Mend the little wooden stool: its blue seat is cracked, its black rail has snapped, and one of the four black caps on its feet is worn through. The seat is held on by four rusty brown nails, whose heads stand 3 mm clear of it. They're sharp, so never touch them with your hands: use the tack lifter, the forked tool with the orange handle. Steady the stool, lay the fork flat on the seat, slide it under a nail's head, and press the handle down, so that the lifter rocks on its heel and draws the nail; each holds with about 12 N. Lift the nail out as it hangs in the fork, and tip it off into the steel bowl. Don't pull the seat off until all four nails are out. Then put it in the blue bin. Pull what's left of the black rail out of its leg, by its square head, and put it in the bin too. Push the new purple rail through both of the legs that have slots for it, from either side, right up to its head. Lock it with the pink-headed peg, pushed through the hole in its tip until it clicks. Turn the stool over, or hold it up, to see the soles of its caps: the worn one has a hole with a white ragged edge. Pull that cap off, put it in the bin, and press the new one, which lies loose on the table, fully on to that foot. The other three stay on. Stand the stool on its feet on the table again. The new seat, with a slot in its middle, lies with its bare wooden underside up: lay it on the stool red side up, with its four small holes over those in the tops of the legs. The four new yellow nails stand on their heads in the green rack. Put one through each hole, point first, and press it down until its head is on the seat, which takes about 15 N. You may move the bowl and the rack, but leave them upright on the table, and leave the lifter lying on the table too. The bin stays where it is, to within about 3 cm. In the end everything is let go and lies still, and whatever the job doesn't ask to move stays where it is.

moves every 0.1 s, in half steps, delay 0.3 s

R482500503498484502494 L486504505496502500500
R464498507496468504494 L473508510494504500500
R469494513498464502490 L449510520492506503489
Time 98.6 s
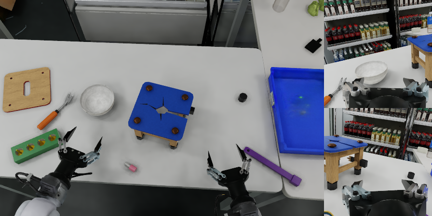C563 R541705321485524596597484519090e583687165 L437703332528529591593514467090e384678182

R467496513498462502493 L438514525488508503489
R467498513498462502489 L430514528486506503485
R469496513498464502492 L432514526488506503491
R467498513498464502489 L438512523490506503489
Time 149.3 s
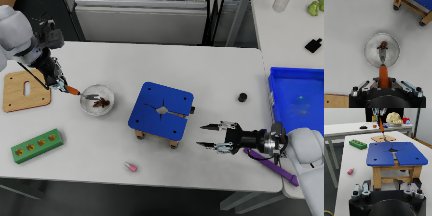C563 R522696327413542526529502596056e611677223 L417686361510599504529501404021e389582276

R463464517497498488512 L460470479512486471490e426510428
R463472513497500490516 L442480481514486471490e424524424
R463478513499500490510e497478542 L434492483516488473490
R476488506500498494506e506478528 L457500487509492483490
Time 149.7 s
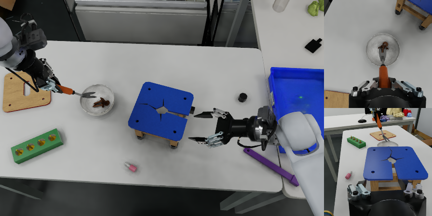C563 R515690331417551524529501596077e610674233 L413682359521597510535502406021e381583268

R478492504500498494500 L463506491507492485490
R474500506497500492500 L459506493512492481490
R464500505499500490500 L449524490512488477490
R464500505499500490500e509464535 L461532493512488479490
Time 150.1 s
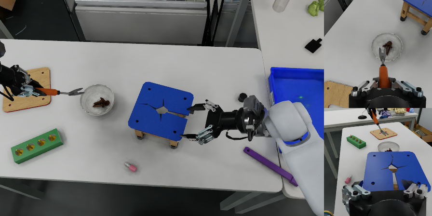C563 R509686333420556523528501596090e609671241 L402681356535591520542503409021e368589256

R466502503499498492500e529434540 L474542496512490481490
R476510502499500490500 L482546495510492481490
R478512502497500492500 L486548495509492481490
R478510500497498492500 L486548499511490483490e485546483
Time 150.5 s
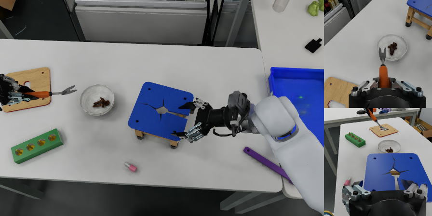C563 R502686334423560522528501596090e608668246 L395685355545584530548505413021e362597248

R480512506500500494500 L488548497509490485490e489542487
R480514506 L490546497509492483490
R480516504 L490542499509494485490
R482516503e497478518 L486544497507492487490
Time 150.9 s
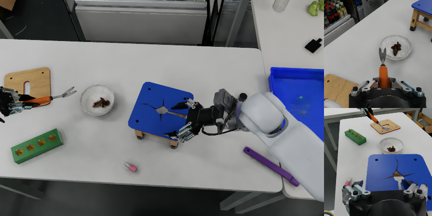C563 R497688334426564521528501596090e612656253 L392696354555574540555505416021e359606244

R490510505e505468516 L488540499507492487490
R502506502 L488538497505494490490
R504500504 L488536497505494490490
L492532501507494489490
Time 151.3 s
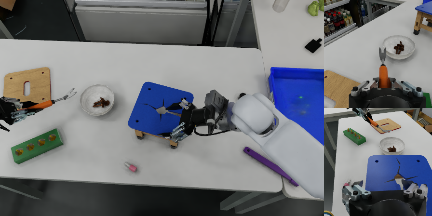C563 R492691335427565521528501596090e611654256 L391704354560564547559504419021e358611245

Re509470509 L492534499505496492490
Re511464511 L492530499503496494490
R506502502 L494518498e500516502
L496516500
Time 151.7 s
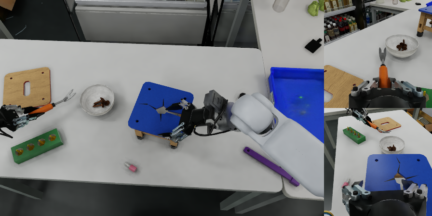C563 R492691335427565521528501596090e612651257 L390711354563557553563502422021e359615247

L496512504502498498490
Re509462511 L496516500
Re509456513 L496510500
R504502502 L498508502
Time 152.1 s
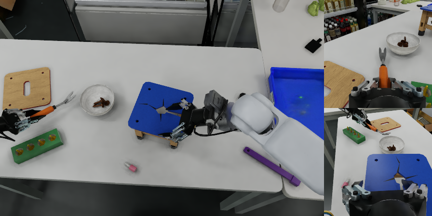C563 R493692335427565521528500596090e613648258 L389715353564554554564502423021e359618249

L500510502
L500516500
Re505464510 L498510502
Re505466510 L498502502
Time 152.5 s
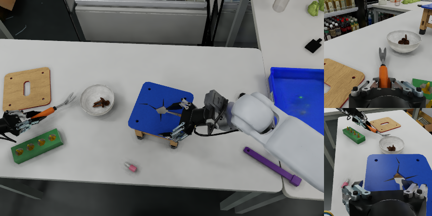C563 R493691335427565521528500596090e614643259 L389717353564554555564502423021e360619250

R504502502 L498498502
hold
hold
hold
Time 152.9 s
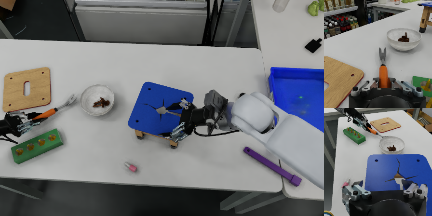C563 R493691335427565521528500596090e615640260 L389719353564554554564501423021e361620251

hold
hold
hold
hold
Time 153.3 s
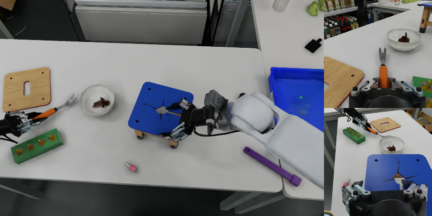C563 R493691335427565521528500596090e615640260 L389719353564554555564502423021e361620251

hold
R488510501500500498500 L498506500
R476520504500502498500 L498512500
R468526501 L502516500498498500490
R468528501498502500500e482494522 L504514500
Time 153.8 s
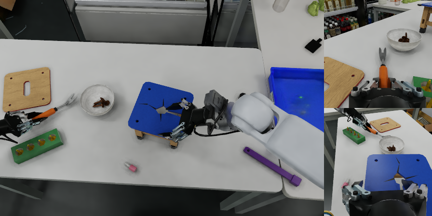C563 R493691335427565521528500596090e615639260 L389719353564554555564502423021e361620251

R480518500498502500460e490480519 L504508498498500500519
R494506498500500498460 L504504500498502500519
R500500500500500498460 L502502500498500500517
R500500500500500500460 L502502500498500500505
